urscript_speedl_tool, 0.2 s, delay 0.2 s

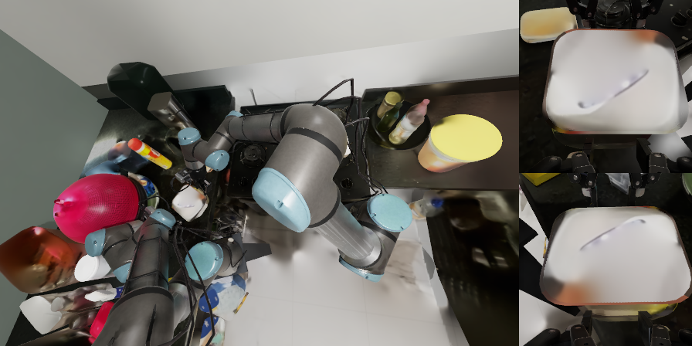R -439 768 241, -26 89 -37, -80 1 60, 53. L -534 763 114, 27 89 36, 80 -1 -59, 49. Camera 954, -19 91 36, 98 20 0

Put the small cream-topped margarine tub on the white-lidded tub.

speedl(in_tool([-0.031, -0.094, -0.222, -0.10, -0.03, 0.15]), a=5) # right
rq_move(101) # right
speedl(in_tool([0.203, 0.064, -0.099, -0.09, 0.01, 0.18]), a=5) # left
rq_move(112) # left
